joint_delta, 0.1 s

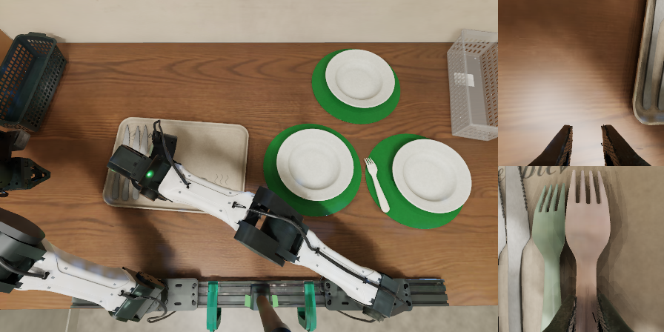R joints 64 153 134 -45 17 68, 321 272 27, 45 23 -86, -8 -95 -30, 15. L joints 53 117 97 -72 21 53, 269 523 122, 27 -25 -93, 0 -97 26, 22. Camera 63 34 785, 33 -1 -95, 0 -100 1

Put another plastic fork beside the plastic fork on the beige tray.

R500490473503500500496 L500500500500500500499
